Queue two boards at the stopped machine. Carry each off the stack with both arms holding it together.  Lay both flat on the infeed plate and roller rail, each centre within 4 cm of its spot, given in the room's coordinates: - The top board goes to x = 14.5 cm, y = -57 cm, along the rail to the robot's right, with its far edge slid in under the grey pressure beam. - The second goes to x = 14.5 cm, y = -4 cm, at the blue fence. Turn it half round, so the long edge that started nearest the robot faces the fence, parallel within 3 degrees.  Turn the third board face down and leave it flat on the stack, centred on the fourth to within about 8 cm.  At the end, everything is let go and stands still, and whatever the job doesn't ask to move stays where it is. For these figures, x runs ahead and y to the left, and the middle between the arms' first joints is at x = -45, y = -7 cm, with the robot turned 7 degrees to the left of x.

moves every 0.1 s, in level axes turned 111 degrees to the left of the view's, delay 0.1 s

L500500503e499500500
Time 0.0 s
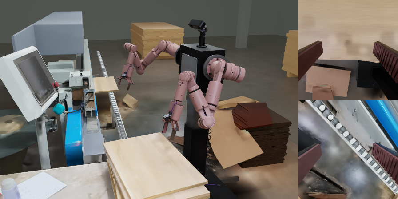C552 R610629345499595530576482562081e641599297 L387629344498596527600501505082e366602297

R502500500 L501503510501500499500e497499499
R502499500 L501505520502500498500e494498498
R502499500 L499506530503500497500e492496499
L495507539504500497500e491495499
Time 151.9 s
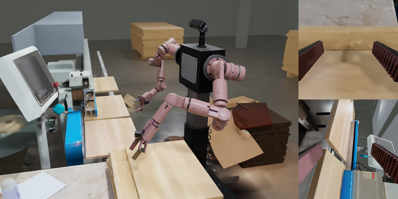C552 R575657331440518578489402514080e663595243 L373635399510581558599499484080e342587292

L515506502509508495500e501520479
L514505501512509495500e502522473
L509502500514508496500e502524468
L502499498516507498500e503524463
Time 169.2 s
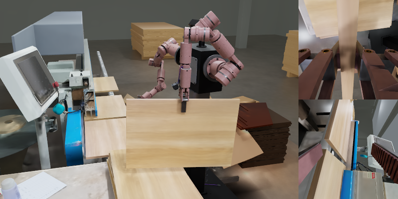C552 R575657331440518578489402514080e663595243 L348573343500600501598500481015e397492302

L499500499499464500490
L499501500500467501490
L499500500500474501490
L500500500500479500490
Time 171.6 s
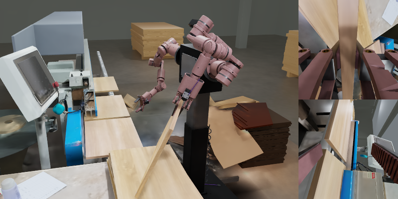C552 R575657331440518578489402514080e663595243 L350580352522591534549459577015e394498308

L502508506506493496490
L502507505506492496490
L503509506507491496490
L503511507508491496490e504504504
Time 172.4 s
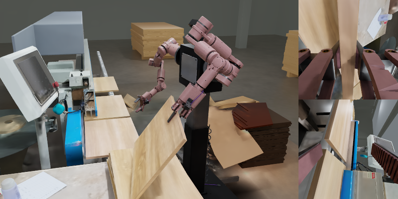C552 R575657331440518578489402514080e663595243 L351588357519580556526441576015e395499309

L501511500506494498490
L500511494504495499490
L499511492504496499490
L500510492504496498490
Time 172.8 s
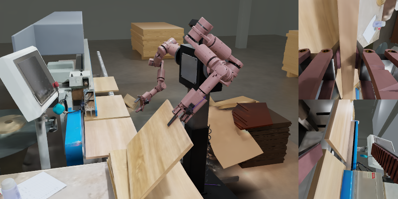C552 R575657331440518578489402514080e663595243 L352593356515575564518434573015e395500309

L500509493503496499490
L499509493503496499490
L499509492504496499490e487498498
L499509491504496499490e485497497
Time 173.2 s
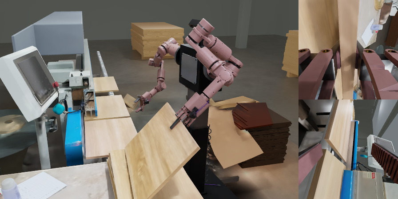C552 R575657331440518578489402514080e663595243 L351598352513572568514431571015e391501310

L500509492504496499490
L499509492504496499490
L500506495502497498490
L500506495502499499490
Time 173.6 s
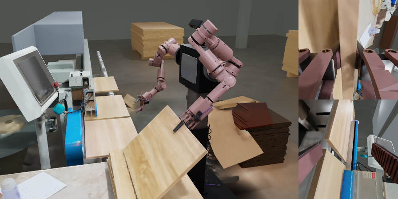C552 R575657331440518578489402514080e663595243 L351602349509568572508427568015e385501310

L499508493504500500490e475501495
L499510491504500500490e468501493
L500509492505500499490
L499509492505500499490
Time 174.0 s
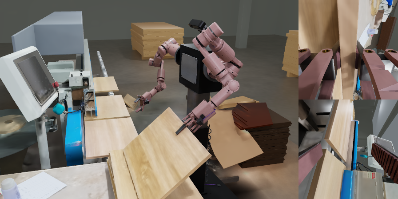C552 R575657331440518578489402514080e663595243 L350605346509565576507424564015e375503308

L498510491504500500490
L499506495e480500491
L499507495502500500490e477499487
L500508494504500500490
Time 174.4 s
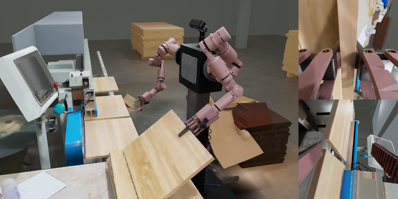C552 R575657331440518578489402514080e663595243 L350608343510561579507420560015e364506305

L500511492505500500490
L500511492505500499490
L499511492504500499490e463510475
L498511492504500500490e463508469
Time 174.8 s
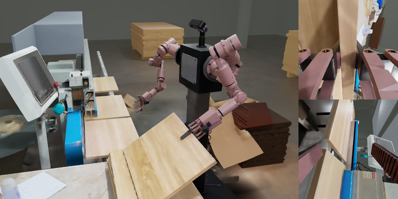C552 R575657331440518578489402514080e663595243 L350613340510555583506416555015e351511300

L499507495504500500490
L500508494503500499490
L500511492504500499490
L499512492505500500490e468518463
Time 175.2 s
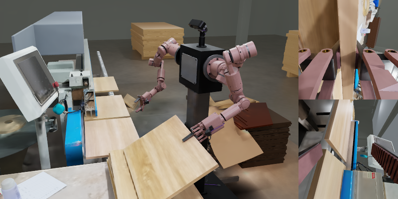C552 R575657331440518578489402514080e663595243 L349616338511550586506413550015e339515289

L499512492505500500490e471518460
L500511493505500499490
L500511492505500499490
L500511492504500499490
